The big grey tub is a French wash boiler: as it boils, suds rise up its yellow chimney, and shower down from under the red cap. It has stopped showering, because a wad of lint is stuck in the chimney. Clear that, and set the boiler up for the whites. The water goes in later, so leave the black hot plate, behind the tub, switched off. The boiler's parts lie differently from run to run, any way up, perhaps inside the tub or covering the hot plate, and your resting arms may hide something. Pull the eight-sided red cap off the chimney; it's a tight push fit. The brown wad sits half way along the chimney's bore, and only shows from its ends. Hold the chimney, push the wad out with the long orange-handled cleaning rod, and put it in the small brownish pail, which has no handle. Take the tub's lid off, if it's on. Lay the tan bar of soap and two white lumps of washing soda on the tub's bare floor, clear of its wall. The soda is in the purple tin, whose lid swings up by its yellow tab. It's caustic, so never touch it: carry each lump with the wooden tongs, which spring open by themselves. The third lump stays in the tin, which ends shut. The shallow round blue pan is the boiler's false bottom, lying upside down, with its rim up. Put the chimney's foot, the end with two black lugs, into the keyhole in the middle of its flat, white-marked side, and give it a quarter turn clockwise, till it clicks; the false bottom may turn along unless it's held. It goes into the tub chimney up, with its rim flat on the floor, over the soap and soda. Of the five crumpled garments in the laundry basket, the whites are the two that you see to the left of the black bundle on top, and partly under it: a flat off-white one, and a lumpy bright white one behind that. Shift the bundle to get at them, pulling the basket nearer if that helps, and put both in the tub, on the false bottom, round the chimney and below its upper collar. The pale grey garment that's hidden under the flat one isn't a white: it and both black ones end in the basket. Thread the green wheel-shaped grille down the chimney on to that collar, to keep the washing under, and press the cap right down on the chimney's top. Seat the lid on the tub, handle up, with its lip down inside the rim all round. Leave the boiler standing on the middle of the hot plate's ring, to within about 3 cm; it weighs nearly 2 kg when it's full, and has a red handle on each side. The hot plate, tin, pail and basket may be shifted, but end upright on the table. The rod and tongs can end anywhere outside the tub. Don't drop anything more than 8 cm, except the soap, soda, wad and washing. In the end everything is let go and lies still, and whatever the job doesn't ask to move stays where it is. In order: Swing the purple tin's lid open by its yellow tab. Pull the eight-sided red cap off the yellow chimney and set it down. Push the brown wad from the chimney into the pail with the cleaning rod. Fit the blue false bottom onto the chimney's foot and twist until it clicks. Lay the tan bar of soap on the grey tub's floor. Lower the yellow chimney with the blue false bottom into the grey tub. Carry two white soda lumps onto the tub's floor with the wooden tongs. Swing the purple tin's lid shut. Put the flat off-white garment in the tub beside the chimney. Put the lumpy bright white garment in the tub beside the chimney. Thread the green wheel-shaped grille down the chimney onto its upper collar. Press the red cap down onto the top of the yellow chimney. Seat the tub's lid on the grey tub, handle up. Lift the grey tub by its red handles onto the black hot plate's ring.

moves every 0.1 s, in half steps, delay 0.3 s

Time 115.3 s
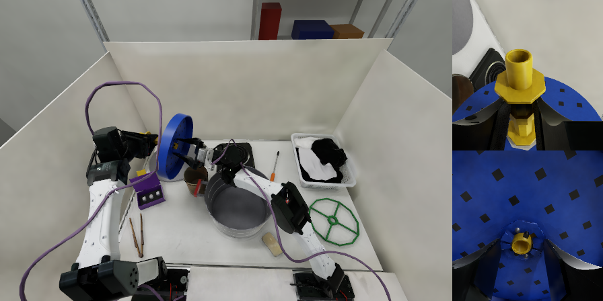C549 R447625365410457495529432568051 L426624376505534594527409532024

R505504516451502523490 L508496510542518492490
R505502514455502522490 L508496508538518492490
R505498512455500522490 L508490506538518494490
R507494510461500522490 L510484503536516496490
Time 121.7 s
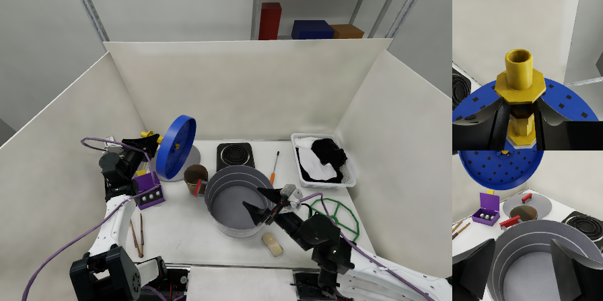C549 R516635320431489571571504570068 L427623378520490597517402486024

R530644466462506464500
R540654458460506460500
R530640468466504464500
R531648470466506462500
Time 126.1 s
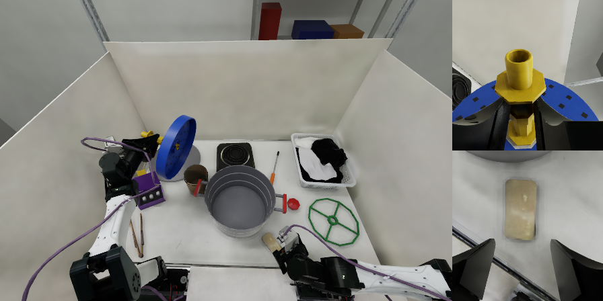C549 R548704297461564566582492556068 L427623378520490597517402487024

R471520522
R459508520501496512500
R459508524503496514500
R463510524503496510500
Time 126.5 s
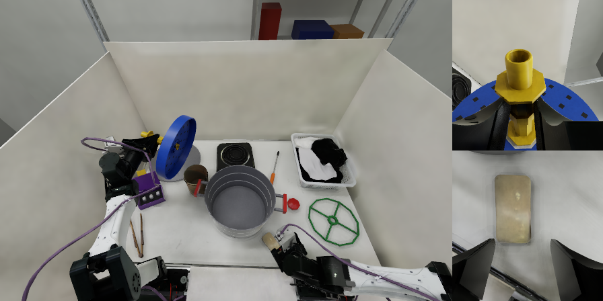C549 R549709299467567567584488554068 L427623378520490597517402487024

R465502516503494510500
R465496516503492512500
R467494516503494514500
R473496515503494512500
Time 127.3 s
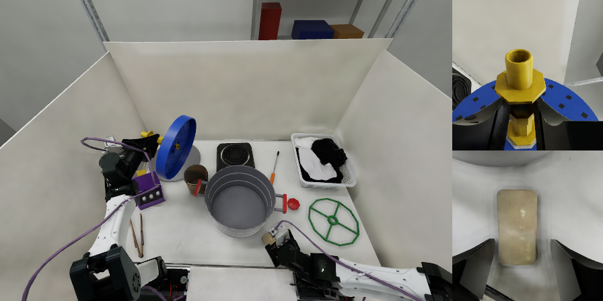C549 R545714303466566567584490553068 L427623378520490597517402487024

R477494513505496510500
R482494509502496508500
R486494507502496506500
R488494505502496506500
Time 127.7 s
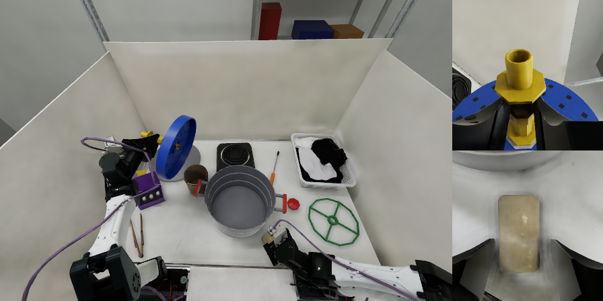C549 R543715304465566567584490554068 L427623378520490597517402487024

R488494505502496504500
R488494505502496504500
R490494505
R492494502
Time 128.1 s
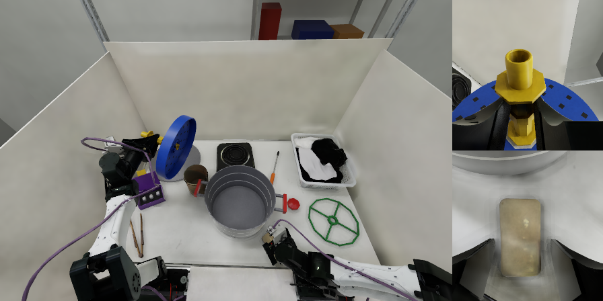C549 R543715305464565567584491554068 L427623378520490597517402487024

R494496502
hold
hold
hold
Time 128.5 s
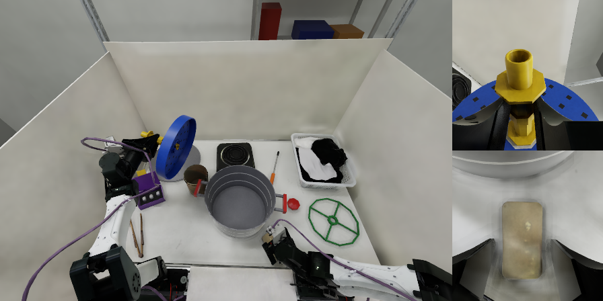C549 R542714305463565567583491555068 L427623378520490597517402487024

hold
hold
R502500500498500500468
R502500500500500500468
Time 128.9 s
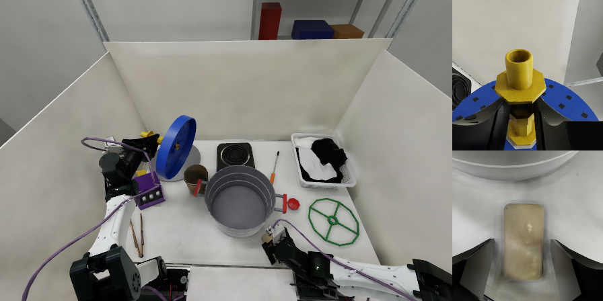C549 R541714305462564567583491555068 L427623378520490597517402487024

R502500500500500500477
R502504498500498498489
R502502498498500498489
R502502498500500498489
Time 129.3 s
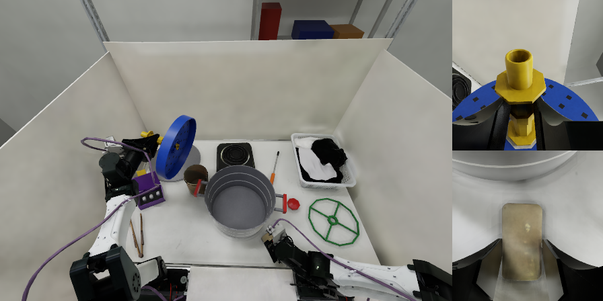C549 R541714305462564567583492555048 L427623378520490597517402487024

R506496492
R509490486
R517484479
R519476475
R523470477
R523466479500508498490
R518466491502510500490
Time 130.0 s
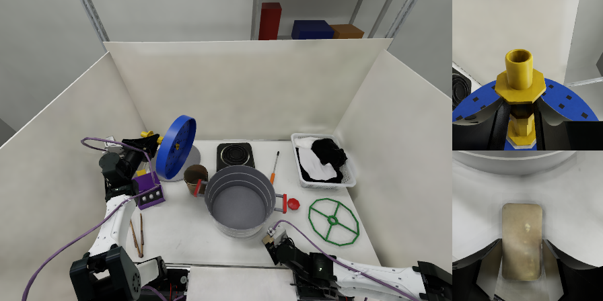C549 R542714303461565565582492557048 L427623378520490597517402487024

R512470501502510502490
R506476508504510502490
R502480508504510502490
R497476510504508504490
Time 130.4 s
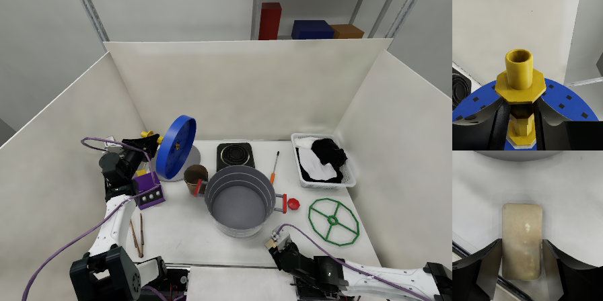C549 R544711299460566564581492559048 L427623378520490597517402487024

R495474510506508506490
R492478508504506504490
R496486506504504504490
R498494502
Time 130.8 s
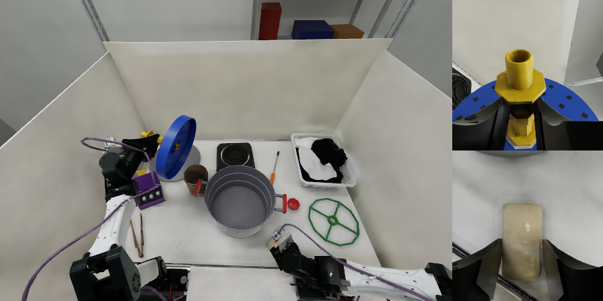C549 R546711299462566565582491557048 L427623378520490597517402487024

hold
hold
hold
hold
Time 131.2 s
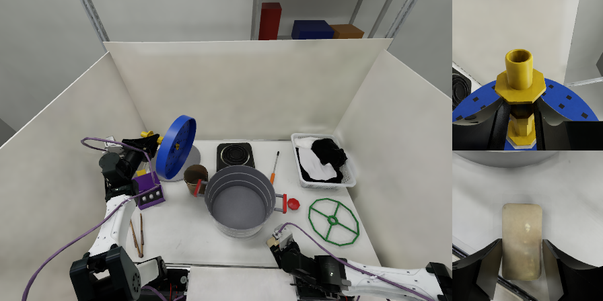C549 R545709300463564567583492555048 L427623378520490597517402487024

R498468500
R498436500498498498490
R500390500
R508368502
R520368503496496492490
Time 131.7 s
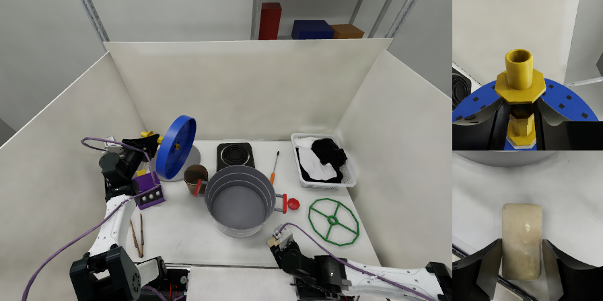C549 R545707300463564567583491555048 L427623378520490597517402487024

R530376504495496488490
R519388517495496484490
R501394526495494484490
R478426537495494484490
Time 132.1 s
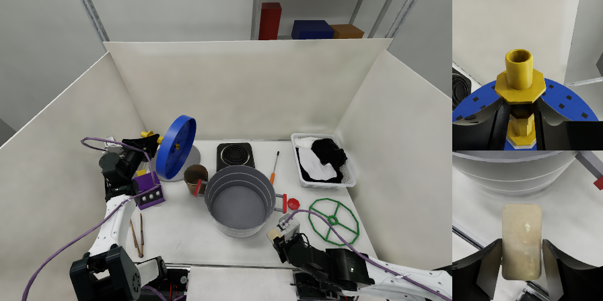C549 R543682301459560569584497554048 L427623378520490597517402487024

R462452544495494488490
R450470547496494492490
R458480534498492496490
R446480543500494504490
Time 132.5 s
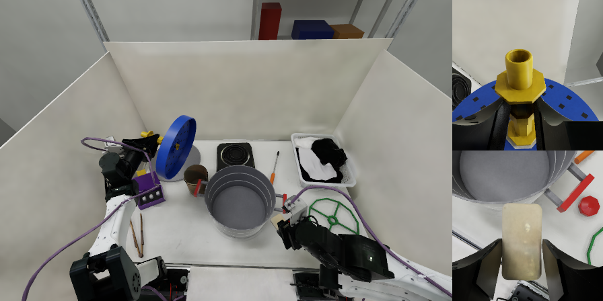C549 R543663307463560571586494550048 L427623378520490597517402487024

R439486553502494508490
R429484570505498510490
R437484559505496512490
R435492559505496512490
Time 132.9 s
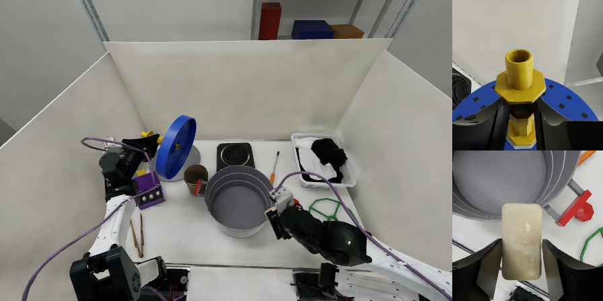C549 R538663314469565569586489549048 L427623378520490597517402487024

R437500563507498512490
R432506578507500512490
R441506563505498510490
R445510563505498512490
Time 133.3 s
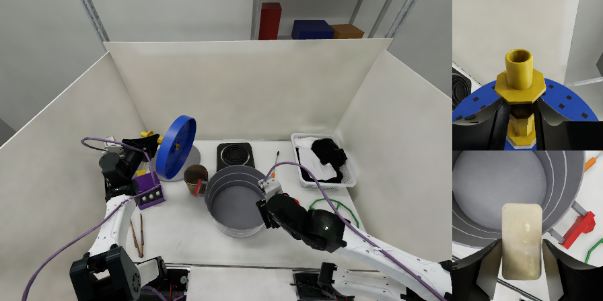C549 R531664322472565570588488546048 L427623378520490597517402487024

R445512565507498514490
R442522575507500514490
R449520563505498512490
R453526560505498512490
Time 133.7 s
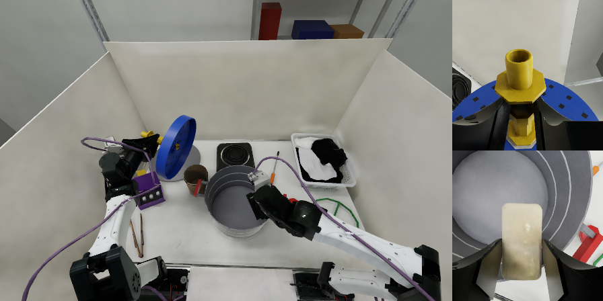C549 R525668331475566571589488544048 L427623378520490597517402487024

R455526562507500512490
R454536570507502512490
R461530558505500510490
R465536554505500510490
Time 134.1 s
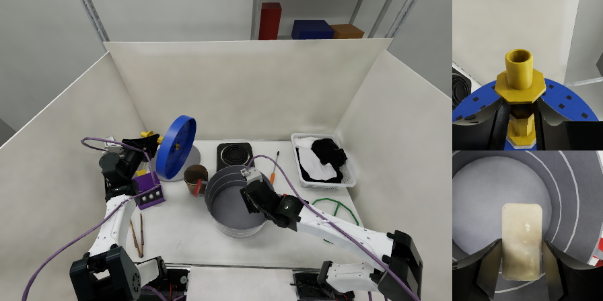C549 R521676339477566571591488541048 L427623378520490597517402487024

R467538554507500514490
R467550558507502514490
R473572553503504510490
R480584543500502508490
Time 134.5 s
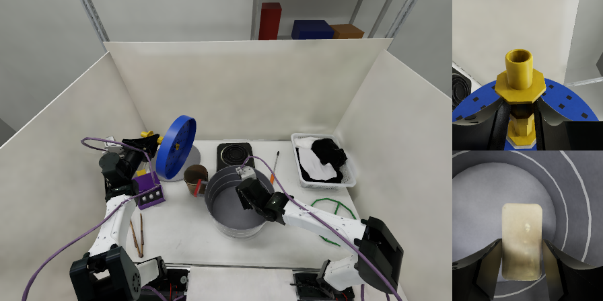C549 R517684346480567572592487538048 L427623378520490597517402487024

R486572533500502508490
R489568523500500508490
R491556518503500510490
R491552516503500510490
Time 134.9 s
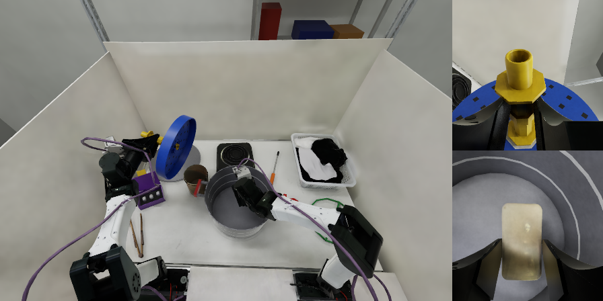C549 R514695353482566572593487535048 L427623378520490597517402487024

R495540512503500510490
R497536510503500510490
R498530508503498510490
R498530506500498508490
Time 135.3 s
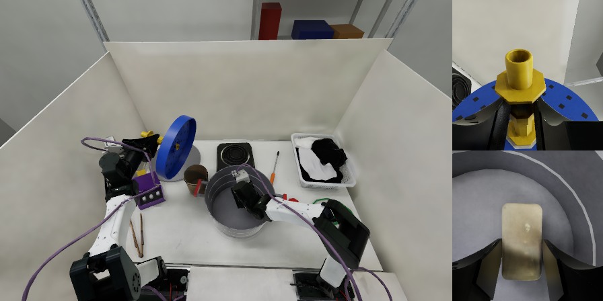C549 R514703355483567573593487534048 L427623378520490597517402487024

R500532506500498506490
R500528504500498506490
R500528502500498506490
R502528502
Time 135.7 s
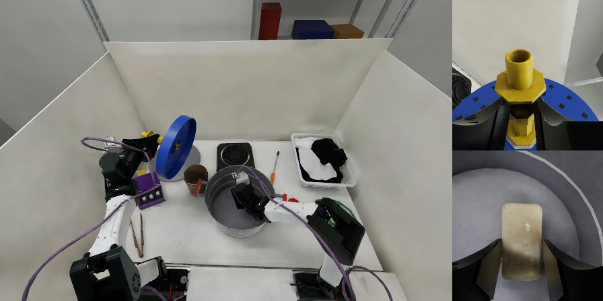C549 R513707355482565573594488533048 L427623378520490597517402487024

R500528502
R502524502
R502520502498498504515
R502514502498498504515
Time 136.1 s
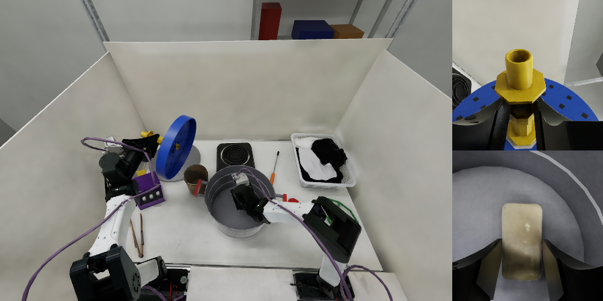C549 R513709355482565574594489533048 L427623378520490597517402487024

R502512502498498504513
R504512500
R504512500
R504514498
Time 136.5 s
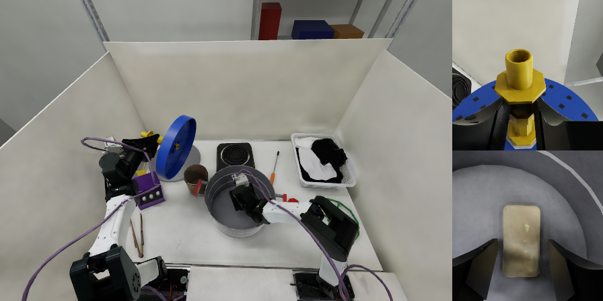C549 R513711356482565574594489533061 L427623378520490597517402487024

R502514496
R500510496
R498504496
hold
